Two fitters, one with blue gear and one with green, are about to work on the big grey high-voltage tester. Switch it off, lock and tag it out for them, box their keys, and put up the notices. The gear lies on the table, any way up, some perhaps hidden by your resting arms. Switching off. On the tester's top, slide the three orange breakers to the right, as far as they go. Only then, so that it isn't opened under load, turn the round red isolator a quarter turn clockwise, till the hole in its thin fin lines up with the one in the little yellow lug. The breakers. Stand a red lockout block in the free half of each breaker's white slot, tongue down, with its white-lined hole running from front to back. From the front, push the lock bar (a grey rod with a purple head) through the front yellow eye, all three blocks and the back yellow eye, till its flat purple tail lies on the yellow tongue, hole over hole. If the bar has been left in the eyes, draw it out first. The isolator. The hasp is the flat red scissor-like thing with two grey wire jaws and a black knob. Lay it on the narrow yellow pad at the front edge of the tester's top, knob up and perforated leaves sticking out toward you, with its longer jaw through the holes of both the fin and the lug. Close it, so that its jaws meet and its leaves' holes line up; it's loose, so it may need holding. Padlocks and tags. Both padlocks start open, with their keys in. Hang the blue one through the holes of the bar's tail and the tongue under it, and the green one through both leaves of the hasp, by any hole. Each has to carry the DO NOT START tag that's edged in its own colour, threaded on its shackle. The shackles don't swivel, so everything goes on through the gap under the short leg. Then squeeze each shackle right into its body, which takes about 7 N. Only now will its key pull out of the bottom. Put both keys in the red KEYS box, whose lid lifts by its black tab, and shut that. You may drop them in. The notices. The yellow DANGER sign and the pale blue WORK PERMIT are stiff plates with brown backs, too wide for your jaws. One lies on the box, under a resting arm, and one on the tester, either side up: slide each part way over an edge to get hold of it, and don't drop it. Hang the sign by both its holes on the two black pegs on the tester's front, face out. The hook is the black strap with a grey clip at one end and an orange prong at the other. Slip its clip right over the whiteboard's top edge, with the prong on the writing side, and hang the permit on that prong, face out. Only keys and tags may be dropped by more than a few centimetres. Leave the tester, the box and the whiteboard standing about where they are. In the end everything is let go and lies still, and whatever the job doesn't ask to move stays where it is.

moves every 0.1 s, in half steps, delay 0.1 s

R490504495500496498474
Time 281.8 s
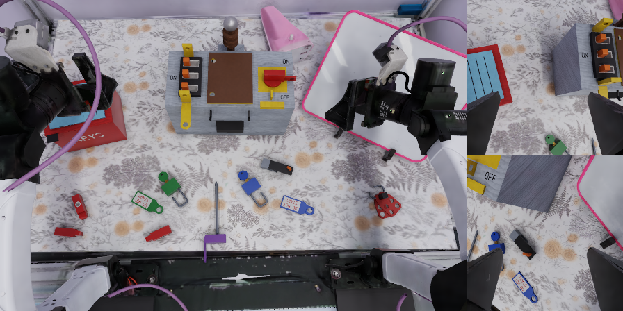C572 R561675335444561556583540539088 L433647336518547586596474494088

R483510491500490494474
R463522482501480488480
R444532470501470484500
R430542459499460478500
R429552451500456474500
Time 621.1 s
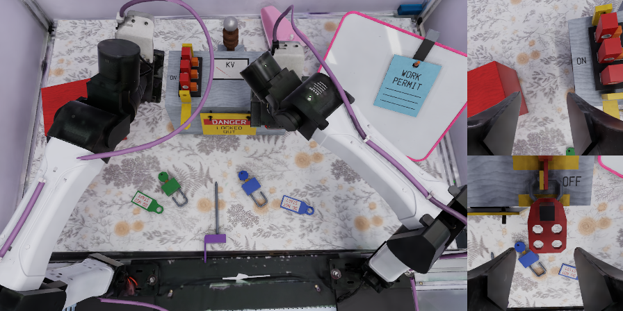C572 R524672330501584554600500499061 L452655345498553585598520490045

L418522505513524543500
L433516506512522539500
L432516502513522541500
L428512499513522543500
L442514498512520537500
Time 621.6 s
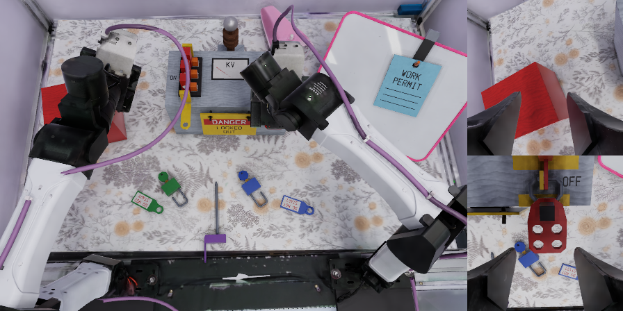C572 R524672330501584554600500499061 L435658344494546589589543485045

L436514494511518541500
L438516494513520545500
L452522495508518537500
L443526490507516543500
L443524488507518547500
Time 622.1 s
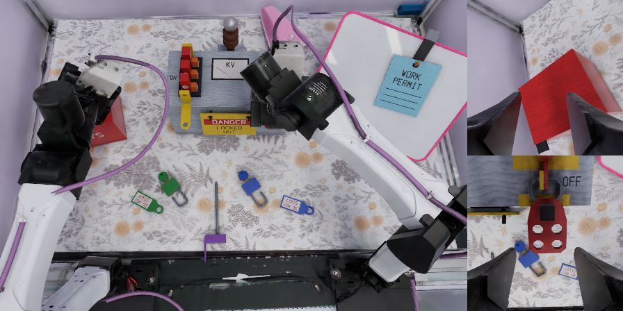C572 R524672330501584554600500499061 L423659341489538592578560484045

L433532478507516553500
L428530471506514559500
L440518472510516559500
L446512472510516561500
L450518469508514561500
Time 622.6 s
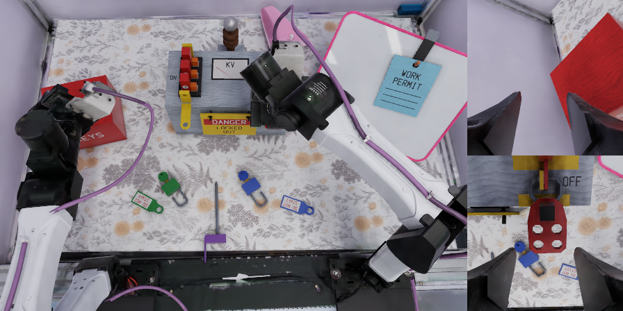C572 R524672330501584554600500499061 L409663334482529594555582485045

L452524467504514562500
L460548467496514558500
L466566468489514553500
L478570475485514543500
L485574477482514535500
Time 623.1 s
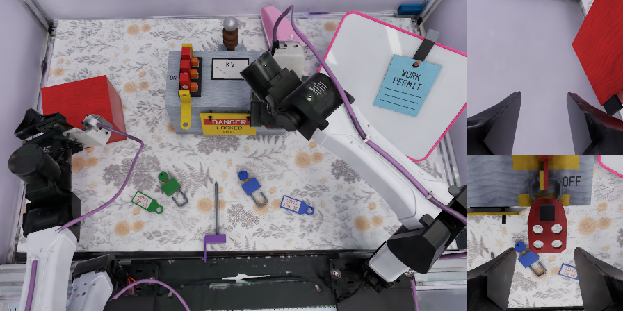C572 R524672330501584554600500499061 L399671326476525594528594482045

L493570480482512529500
L497568480482512523500
L499562484485510517500
L499554486487510513500
L501548488489510509500
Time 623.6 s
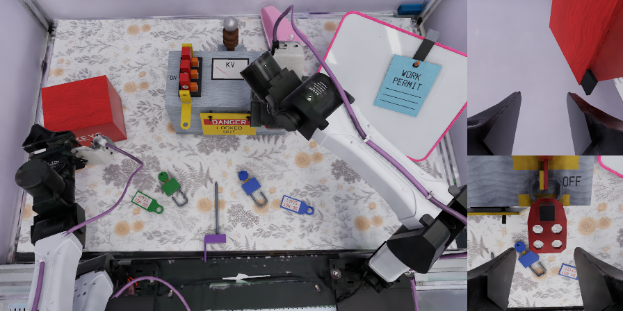C572 R524672330501584554600500499061 L397680322475529592515595474045

L503550488488510507500
L505550490488508505500
L507548490488508505500
L507550490488508503500
L505550490488508503500
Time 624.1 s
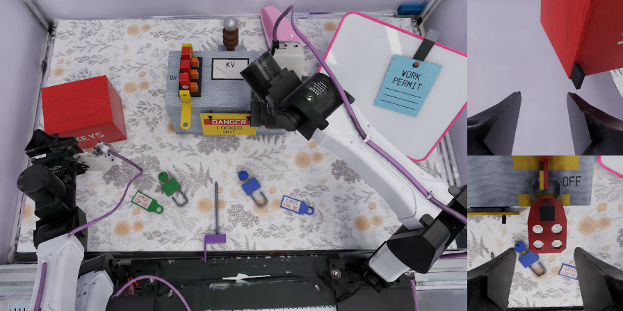C572 R524672330501584554600500499061 L396683321475531592512595471045

L505552488488508501500
L505546490488506501500
L506542494490506499500
L506536496490506499500
L506536496490506499500
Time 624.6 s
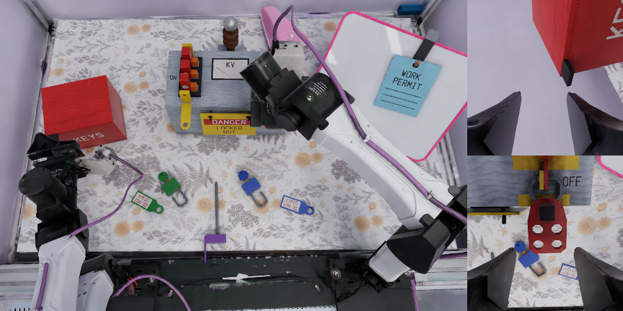C572 R524672330501584554600500499061 L396685320475532591510595470045

L506536496490506499500
L506536494490506499500
L506532494492506499500
L504520496496504500500
L504506500
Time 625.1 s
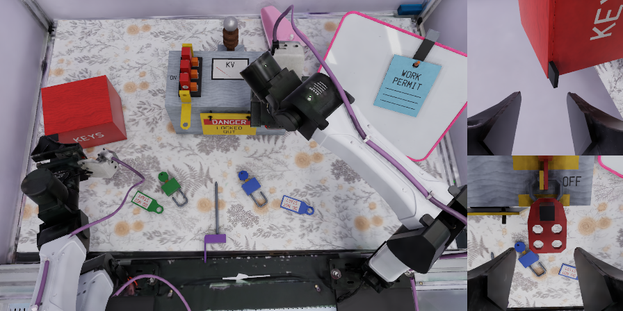C572 R524672330501584554600500499061 L397689319476536590510593466045

hold
hold
hold
hold
hold
